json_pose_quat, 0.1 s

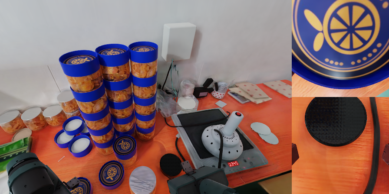R 599 -129 51, 53 18 -83, 32 -95 0, 86. L 527 261 19, 1 0 -100, -58 -82 -1, 85. Base. Camera 388 -1 596, 77 0 -63, 0 -100 0
{"right": {"position": [0.599, -0.129, 0.051], "rotation": [0.048, -0.944, -0.156, -0.286], "gripper": 0.086}, "left": {"position": [0.527, 0.261, 0.019], "rotation": [0.004, -0.953, 0.303, -0.006], "gripper": 0.085}, "base": [0.000, 0.000, 0.000]}

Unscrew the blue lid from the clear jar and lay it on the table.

{"right": {"position": [0.601, -0.127, 0.048], "rotation": [0.049, -0.944, -0.158, -0.287]}, "left": {"rotation": [0.003, -0.953, 0.304, -0.005], "gripper": 0.086}}
